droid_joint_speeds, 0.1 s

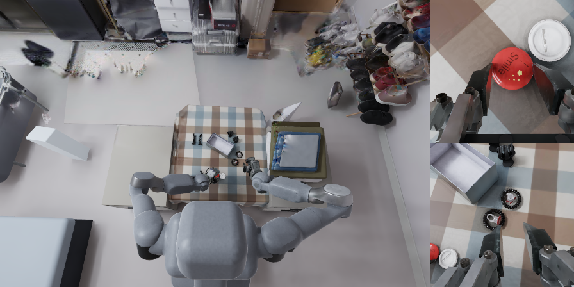R joints -2 27 -79 112 92 -5 40, 428 -207 182, 55 15 -82, 26 -97 0, 25. L joints 17 -66 76 -82 -74 19 -30, 373 -16 15, 34 -30 -89, -67 -74 -1, 42. Camera 63 1 1528, 34 0 -94, 3 -100 1

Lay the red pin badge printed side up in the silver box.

[0.00, 0.00, 0.00, 0.00, 0.00, 0.00, 0.00, 0.73, -0.07, 0.10, -0.04, -0.27, -0.11, 0.13, -0.18, 0.64]
